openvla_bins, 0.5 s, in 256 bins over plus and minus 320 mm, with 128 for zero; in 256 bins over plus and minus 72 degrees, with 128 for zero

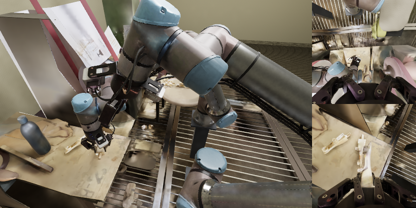R -274 227 805, 2 78 62, 98 -13 14, 40. L -129 34 479, -45 64 63, -26 58 -77, 88. Camera 768, -1 -79 -62

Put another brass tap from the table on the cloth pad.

164 99 163 129 147 143 0 128 128 128 128 128 128 255
